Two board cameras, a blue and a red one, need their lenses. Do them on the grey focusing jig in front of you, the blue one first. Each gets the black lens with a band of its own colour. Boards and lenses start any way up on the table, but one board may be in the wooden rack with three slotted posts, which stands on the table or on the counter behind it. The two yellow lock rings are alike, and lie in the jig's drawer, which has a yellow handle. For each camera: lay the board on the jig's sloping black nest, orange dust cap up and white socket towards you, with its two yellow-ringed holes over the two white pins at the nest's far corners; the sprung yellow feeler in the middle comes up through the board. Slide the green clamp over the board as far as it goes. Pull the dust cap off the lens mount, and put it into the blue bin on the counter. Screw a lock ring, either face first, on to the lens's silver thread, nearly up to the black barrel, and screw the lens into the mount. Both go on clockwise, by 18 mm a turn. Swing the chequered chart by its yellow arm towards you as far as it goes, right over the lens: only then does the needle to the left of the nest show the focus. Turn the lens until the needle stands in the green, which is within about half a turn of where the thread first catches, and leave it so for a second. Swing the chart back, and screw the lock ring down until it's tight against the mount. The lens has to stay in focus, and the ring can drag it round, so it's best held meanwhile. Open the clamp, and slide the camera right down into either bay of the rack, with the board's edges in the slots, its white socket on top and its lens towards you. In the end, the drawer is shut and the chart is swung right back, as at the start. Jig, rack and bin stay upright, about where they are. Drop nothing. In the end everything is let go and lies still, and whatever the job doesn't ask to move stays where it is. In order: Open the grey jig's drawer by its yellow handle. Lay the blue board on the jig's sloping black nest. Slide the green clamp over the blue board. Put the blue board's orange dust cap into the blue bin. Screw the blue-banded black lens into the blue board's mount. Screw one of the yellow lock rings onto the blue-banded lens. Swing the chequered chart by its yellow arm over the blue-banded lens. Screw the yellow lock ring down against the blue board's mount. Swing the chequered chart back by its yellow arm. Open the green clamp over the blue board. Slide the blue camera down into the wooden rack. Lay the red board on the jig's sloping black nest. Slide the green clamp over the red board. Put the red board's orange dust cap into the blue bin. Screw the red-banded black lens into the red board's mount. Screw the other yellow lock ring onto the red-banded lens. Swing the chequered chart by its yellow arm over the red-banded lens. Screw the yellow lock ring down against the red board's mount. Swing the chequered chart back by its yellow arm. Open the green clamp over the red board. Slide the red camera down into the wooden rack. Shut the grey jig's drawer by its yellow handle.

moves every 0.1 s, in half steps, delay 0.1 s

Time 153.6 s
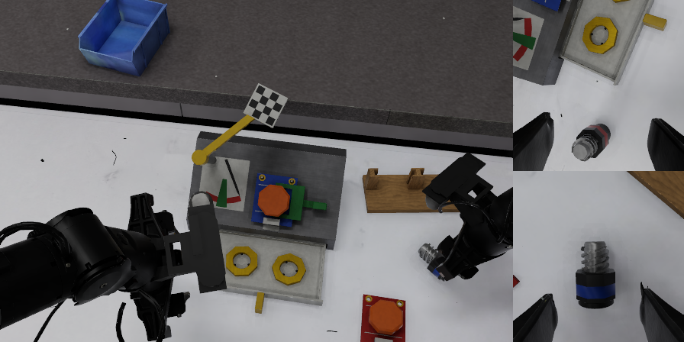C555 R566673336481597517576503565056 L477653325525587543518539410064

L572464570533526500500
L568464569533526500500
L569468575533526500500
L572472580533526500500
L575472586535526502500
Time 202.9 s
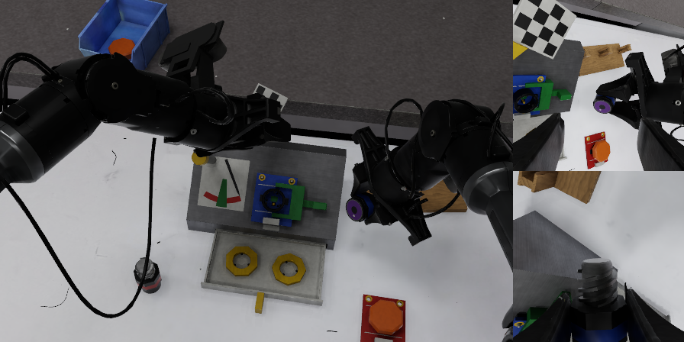C555 R534660351473594522538531413034 L502623350566567533575439474050

R425410510516522540490 L511546449486506501500
R441426509512516532490 L507536460488506502500
R439436499509518535490 L507526472490506502500
R440446493502518534490 L508520480492504500500
R446452494504516530490 L507518482492504500500
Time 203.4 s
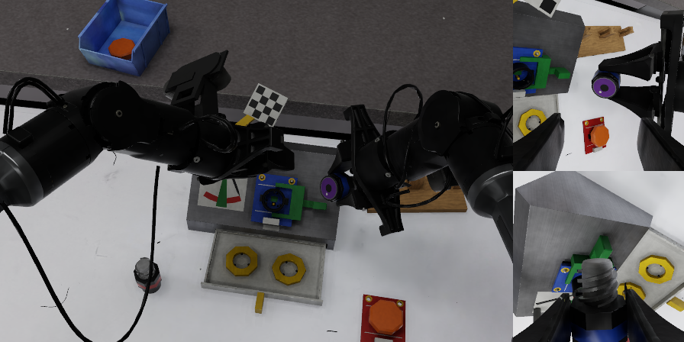C555 R524649351460587530520540410034 L503627345567568530575438476050

R448452494504516530490 L507518482492504501500
R452454495503514528490 L507518484492504501500
R454456494501514526490 L506516487492504501500
R458458496502512524490 L504514489494504501500
R467462500504508520490 L502514491494502501500
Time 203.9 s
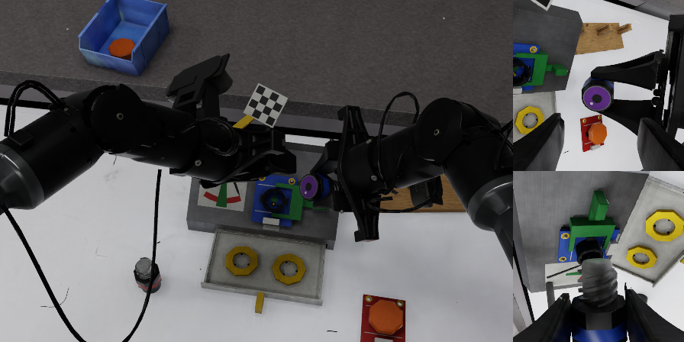C555 R518646349452582531506538408034 L503627344567568529574437476050

R472464501505508517490 L501512494
R473464499505506515490 L502508498
R473464497505508515490 L500506500
R473464495503506516490
R473464497503506516490
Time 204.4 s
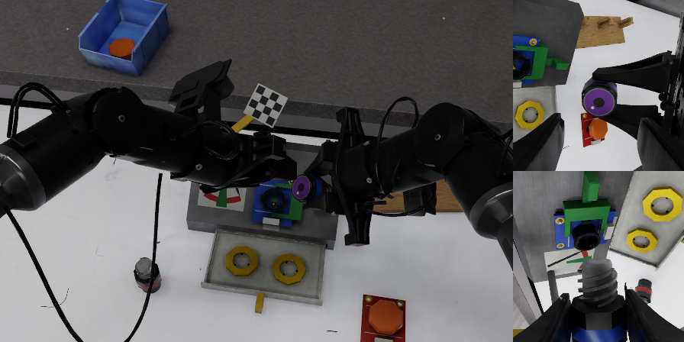C555 R515644347449580532499536407034 L504629342567569527574437476050

R476468502505504513490
R478472504506504511490
R481474506506502509490
R483474505506502509490
R483474507508502509490
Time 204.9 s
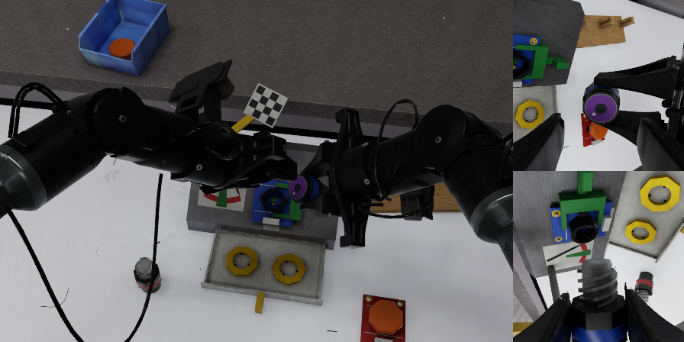C555 R514642345447579532496535406034 L504629342567569527574437477050

R483474507508502509490
R485478507505500507490
R491486504
R496492503
R499492504
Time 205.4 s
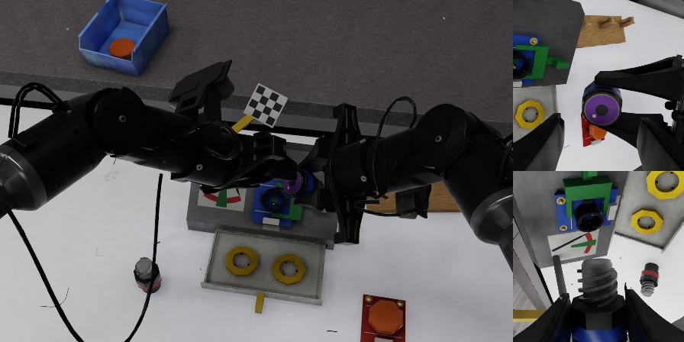C555 R512640346445576534494536407034 L504629342567569527574437477050

R499494504
R500496502
hold
hold
hold
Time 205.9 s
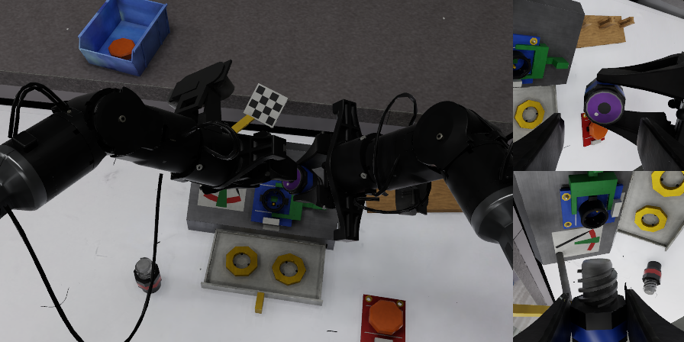C555 R512639347445576535494538408034 L504629342567569527574437477050

L513502504502500500500
L523504506504500497500
L532514508
L535518512
L527512511
L522510510
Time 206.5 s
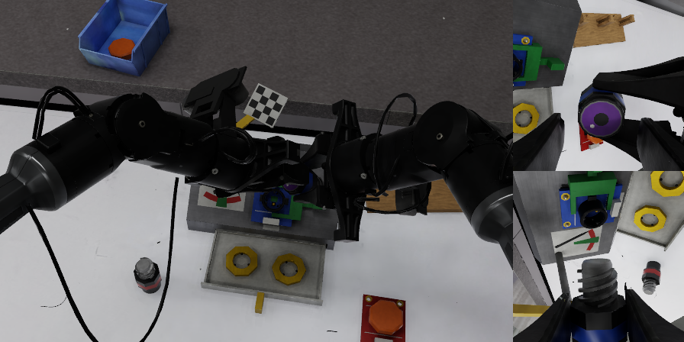C555 R512639346445576534494538407034 L508633343567569526574437477050

L520508510
L520506510
L518504509
L514504508504502499500
L511504506
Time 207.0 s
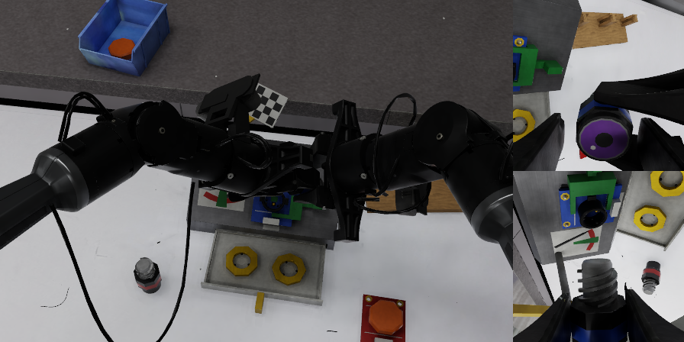C555 R512639346444576534494537407034 L511636344567570526574437478050

L511504506
L511502504
L509498502
L507492503
L504490501
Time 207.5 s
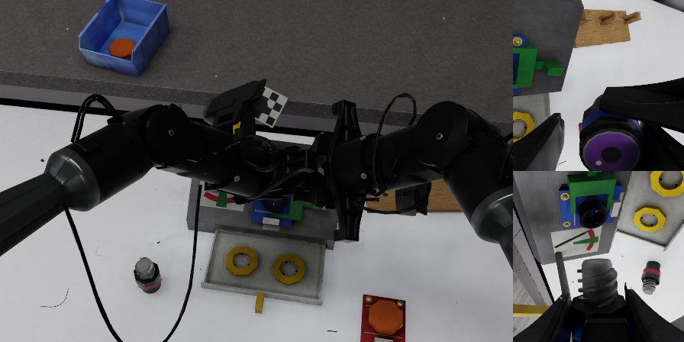C555 R512639346444576534494537407034 L513639345567570524574437478050

L502490502
L502490502
L502490502
L502492502
L500492500
